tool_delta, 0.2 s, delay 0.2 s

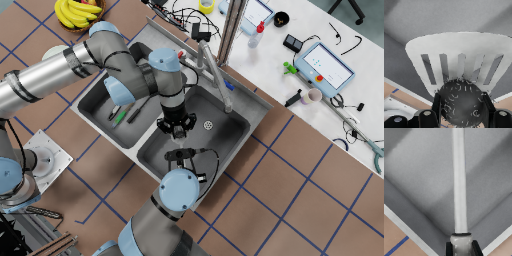R -23 685 -61, 0 100 -2, 99 0 17, 20. L -50 703 101, 7 86 -50, 99 0 15, 39. Camera 976, -1 98 18, 100 1 0

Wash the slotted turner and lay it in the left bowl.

R500500500500500500480 L473499509500500500461
